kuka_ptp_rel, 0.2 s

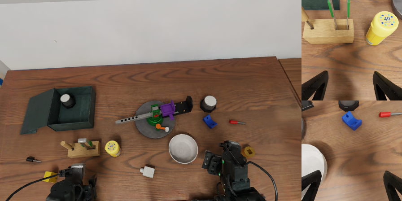R joints 5 21 18 -44 12 16, 185 -270 115, 67 -16 -72, -27 -96 -4, 87. L joints -13 4 20 -64 -5 -10, 137 233 114, 68 -7 -73, -5 -100 5, 63. Camera 55 -3 819, 48 -3 -88, -6 -100 -1

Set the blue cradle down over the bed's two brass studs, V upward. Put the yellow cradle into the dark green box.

R: PTP_REL {A1 -2.08, A2 16.55, A3 4.51, A4 6.10, A5 -0.59, A6 5.12}
R: GRIP(86.4)
L: PTP_REL {A1 3.37, A2 3.72, A3 0.78, A4 0.67, A5 -1.74, A6 -3.92}
L: GRIP(62.2)
